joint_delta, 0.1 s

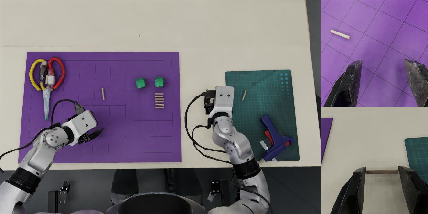R joints -19 -38 11 -15 63 43 -35, 343 -184 43, 81 -1 -59, -2 -100 -1, 36. L joints -14 81 -24 -19 -41 24 -32, 253 178 46, 40 -51 -76, -85 -51 -11, 49. Camera 149 1 864, 18 -2 -98, -1 -100 2

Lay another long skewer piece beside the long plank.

R494560542445490511403488 L572540545533455450499501
